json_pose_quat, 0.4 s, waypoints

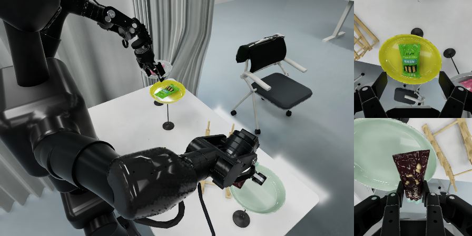R 435 -400 308, 51 10 -86, -19 98 0, 31. L 441 175 341, 30 -5 -95, -20 97 -12, 87. Camera 41 -600 901, 41 61 -68, 83 -56 0
{"right": {"position": [0.435, -0.400, 0.308], "rotation": [0.266, -0.091, 0.959, 0.024], "gripper": 0.031}, "left": {"position": [0.441, 0.175, 0.341], "rotation": [0.146, -0.109, 0.982, -0.043], "gripper": 0.087}}

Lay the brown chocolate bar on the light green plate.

{"right": {"position": [0.449, -0.427, 0.299], "rotation": [0.260, -0.054, 0.964, 0.016], "gripper": 0.020}, "left": {"position": [0.442, 0.175, 0.341]}}
